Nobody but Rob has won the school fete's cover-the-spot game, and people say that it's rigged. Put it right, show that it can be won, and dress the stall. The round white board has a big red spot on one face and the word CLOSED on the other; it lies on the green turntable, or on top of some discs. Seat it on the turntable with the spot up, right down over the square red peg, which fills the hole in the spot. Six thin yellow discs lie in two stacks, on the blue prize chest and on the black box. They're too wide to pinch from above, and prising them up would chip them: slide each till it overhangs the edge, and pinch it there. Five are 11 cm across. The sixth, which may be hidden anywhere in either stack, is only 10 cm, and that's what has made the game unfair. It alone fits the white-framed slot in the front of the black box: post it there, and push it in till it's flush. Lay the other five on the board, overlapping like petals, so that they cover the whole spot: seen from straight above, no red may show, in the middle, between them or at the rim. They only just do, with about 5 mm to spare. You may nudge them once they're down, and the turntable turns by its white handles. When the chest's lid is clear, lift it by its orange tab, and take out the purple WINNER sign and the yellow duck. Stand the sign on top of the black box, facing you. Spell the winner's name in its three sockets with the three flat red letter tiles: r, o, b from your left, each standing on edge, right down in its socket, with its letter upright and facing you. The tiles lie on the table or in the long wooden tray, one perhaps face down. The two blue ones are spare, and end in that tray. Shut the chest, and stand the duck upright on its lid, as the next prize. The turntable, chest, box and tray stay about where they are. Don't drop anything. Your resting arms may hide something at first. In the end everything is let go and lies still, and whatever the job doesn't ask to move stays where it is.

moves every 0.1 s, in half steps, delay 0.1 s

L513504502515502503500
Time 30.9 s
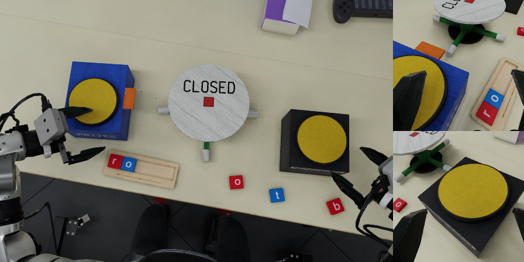C576 R578679279444545570581510558084e575663211 L452676294582545535540498408084e418664234

L525508502530504507500
L535510502541508511491
L535506504545508512491
L536506506545508512490
L537508503545508512494
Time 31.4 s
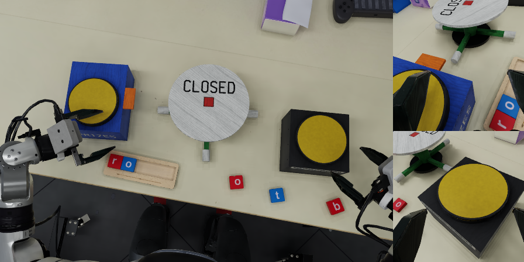C576 R578679279444545570581510558084e575663211 L458679294582540542536521409075e420670231

L537510502545508512492
L539510501545508512494
L539510501545508512492
L541510501543510513495
L540512499543510513493
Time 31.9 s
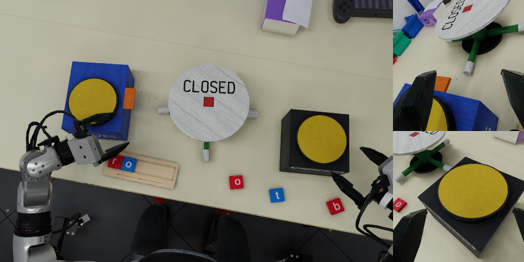C576 R578679279444545570581510558084e575663211 L465682295581531550530552420063e425677228

L540512499543510513495
L541512501543508511492
L541512501543508511494
L540512499543510511492
L542512498543510513494
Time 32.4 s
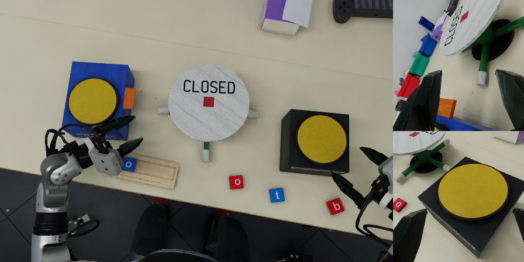C576 R578679279444545570581510558084e575663211 L473684296581521554521577440051e430682228

L544514496543510511492
L544514496543510511495
L544514496541510511493
L544514496541510511494
L540514495539510511492
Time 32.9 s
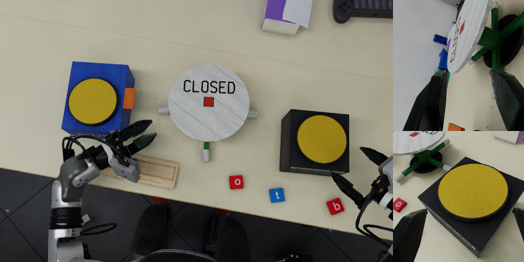C576 R578679279444545570581510558084e575663211 L480687297583510555511594467040e436686230

L534512496534508510494
L530510495528508507500
L522506496517506503500
L520504496515506503495
L522500496516504501495
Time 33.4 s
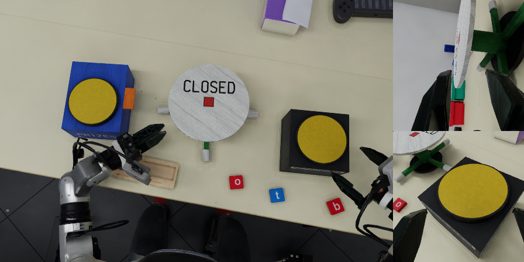C576 R578679279444545570581510558084e575663211 L485690297584504553504599487032e441688232

L524502496519506503500
L524502498519506503500
L522502496515506503500
L517500495508504501500
L511498496
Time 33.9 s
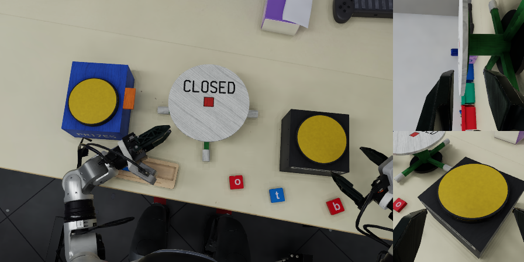C576 R578679279444545570581510558084e575663211 L488691298585500552501600498029e443688234

L511494496
L511494496
L509494496
L509494496
L508496497
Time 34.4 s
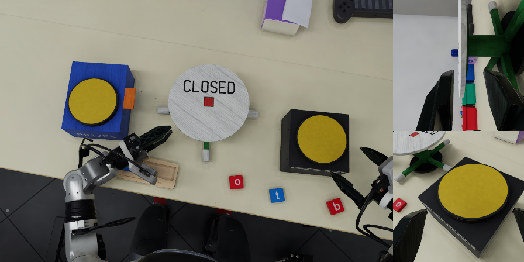C576 R578679279444545570581510558084e575663211 L489691297586500552501600499029e443689234

L504496499
hold
hold
hold
hold
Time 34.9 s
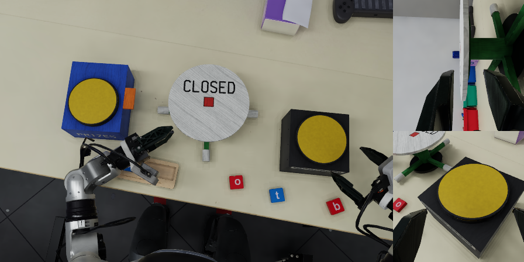C576 R578679279444545570581510558084e575663211 L490691297586499551501600500029e443689234

hold
L509500506
L516498511
L521500513
L512506508
L509508506
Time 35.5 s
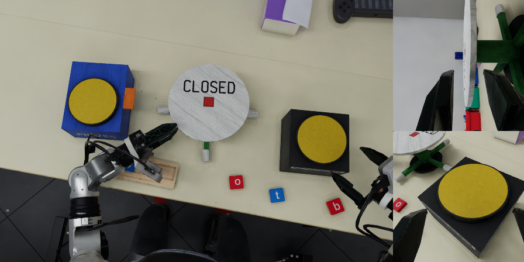C576 R578679279444545570581510558084e575663211 L492689299586497550503600501029e445689235

L512506508
L514506510
L514506510500500502500
L512506510
L507506507
